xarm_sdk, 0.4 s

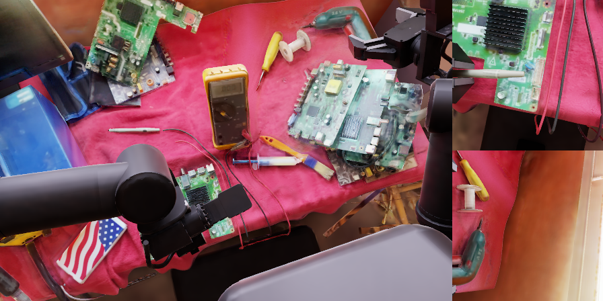R 467 -329 178, 81 22 -55, 27 -96 0, 107. L 193 118 25, 1 0 -100, -98 -20 -1, 10. Camera 149 50 776, 25 -7 -97, -28 -96 0
right.set_servo_cartesian([467.0, -329.2, 178.2, -180.0, -56.7, 15.4])
right.set_gripper_position(850)
left.set_servo_cartesian([192.8, 117.9, 25.4, -179.3, -0.1, -78.6])
left.set_gripper_position(83)

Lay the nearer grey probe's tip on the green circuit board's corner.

left.set_servo_cartesian([190.8, 117.1, 15.2, -179.6, -0.1, -78.5])
left.set_gripper_position(0)
